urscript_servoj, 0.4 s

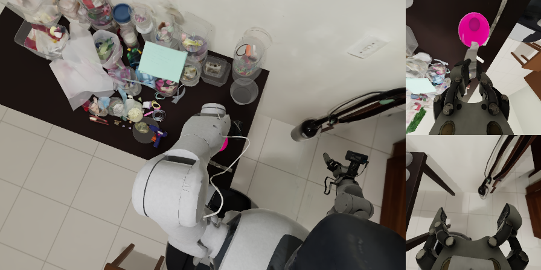R joints -89 -80 92 -127 -78 -2 64, 454 -246 192, 80 10 -59, 13 -99 0, 121. L joints 99 74 -82 -125 -5 -34 -14, 301 315 273, 0 0 -100, -95 -31 0, 11. Camera 157 284 1151, 15 6 -99, 40 -92 0
servoj([-1.5607, -1.3904, 1.6126, -2.2168, -1.3532, -0.0346, 1.1245]) # right
rq_move(0) # right
servoj([1.7320, 1.2848, -1.4339, -2.1744, -0.0937, -0.5883, -0.2483]) # left
rq_move(232) # left

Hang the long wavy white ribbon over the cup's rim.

servoj([1.8003, 1.2322, -1.4069, -2.1837, -0.0176, -0.5055, -0.2214]) # left
rq_move(255) # left
